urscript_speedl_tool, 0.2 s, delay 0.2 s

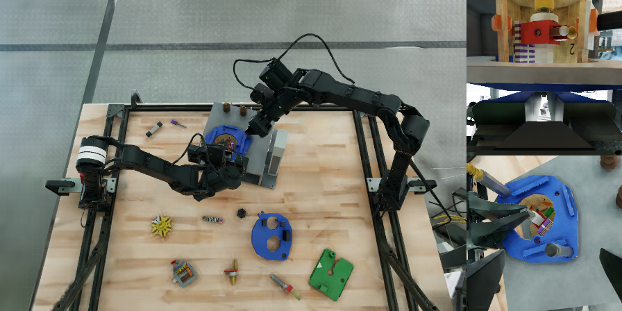R 56 838 503, -60 79 -6, 43 39 82, 79. L -35 898 474, 26 24 94, -97 1 26, 6. Camera 1023, -1 90 43, 100 1 0

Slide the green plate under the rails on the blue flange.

speedl(in_tool([0.000, 0.000, 0.000, 0.00, 0.00, 0.00]), a=5) # right
rq_move(1) # right
speedl(in_tool([0.000, 0.000, 0.000, 0.01, -0.01, -0.02]), a=5) # left
rq_move(188) # left
